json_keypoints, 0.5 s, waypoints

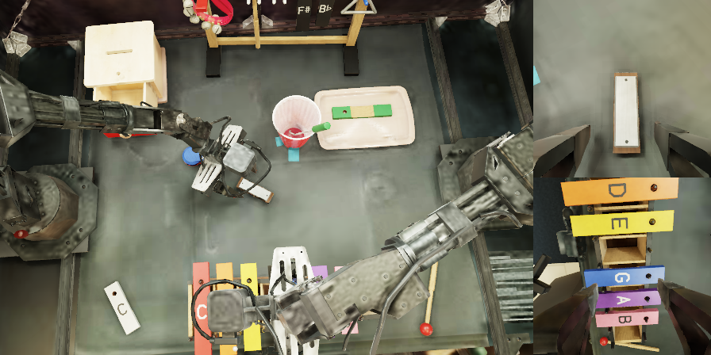R -217 -9 225, 0 18 -98, 100 0 0, 59. L 36 47 25, -32 -51 -79, -85 52 1, 59. Camera -201 6 854, 28 0 -96, -6 -100 -1
{"right": {"points": [-216.9, -30.7, 343.1, -257.0, -9.6, 225.1, -177.8, -9.2, 224.9]}, "left": {"points": [74.6, 108.9, 120.2, 2.4, 67.8, 25.1, 69.5, 26.7, 24.5]}}

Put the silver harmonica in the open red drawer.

{"right": {"points": [-217.0, -30.6, 343.0, -257.2, -9.6, 224.9, -177.3, -9.3, 224.8]}, "left": {"points": [67.3, 103.5, 112.4, -5.6, 63.4, 17.2, 61.9, 20.6, 17.1]}}
